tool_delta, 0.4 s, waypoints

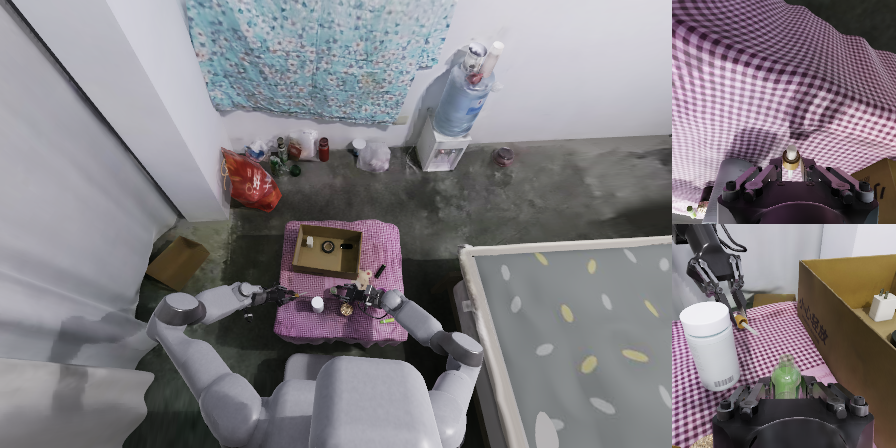R 17 1409 389, -82 50 28, 33 0 94, 30. L -145 1420 369, 67 72 19, -35 8 93, 19. Camera 1446, 2 89 46, 100 -2 0

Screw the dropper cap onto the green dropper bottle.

R500500500500500500495 L451491500508503438488
